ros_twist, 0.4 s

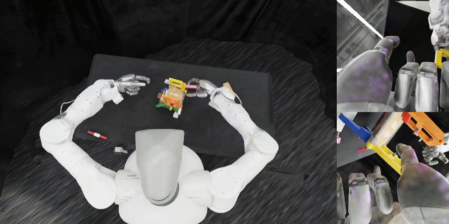R 526 -133 161, -2 80 -59, -99 5 11, 58, tips -53 -63 201, -50 -132 202, -24 -78 98, -3 -82 92, 18 -87 80. L 485 100 333, -30 -92 24, 60 -37 -71, 30, tips -45 73 197, -45 112 197, -25 75 101, -5 78 96, 15 80 86. Camera 42 -27 1288, 30 1 -96, 2 -100 -1

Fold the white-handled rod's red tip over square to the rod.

right_twist: {linear: {x: -0.002, y: 0.000, z: -0.015}, angular: {x: 0.00, y: 0.00, z: 0.00}}
right_gripper: {position: 0.059}
right_thumb: {thumb_x: 0.000, thumb_y: 0.000, thumb_z: 0.000}
right_index: {index_x: 0.000, index_y: 0.000, index_z: 0.000}
right_middle: {middle_x: 0.000, middle_y: 0.000, middle_z: 0.000}
right_ring: {ring_x: 0.000, ring_y: 0.000, ring_z: 0.000}
right_little: {little_x: 0.000, little_y: 0.000, little_z: 0.000}
left_twist: {linear: {x: 0.000, y: 0.000, z: 0.000}, angular: {x: 0.00, y: 0.00, z: 0.00}}
left_gripper: {position: 0.032}
left_thumb: {thumb_x: 0.000, thumb_y: 0.000, thumb_z: 0.000}
left_index: {index_x: 0.000, index_y: 0.000, index_z: 0.000}
left_middle: {middle_x: 0.000, middle_y: 0.000, middle_z: 0.000}
left_ring: {ring_x: 0.000, ring_y: 0.000, ring_z: 0.000}
left_little: {little_x: 0.000, little_y: 0.000, little_z: 0.000}
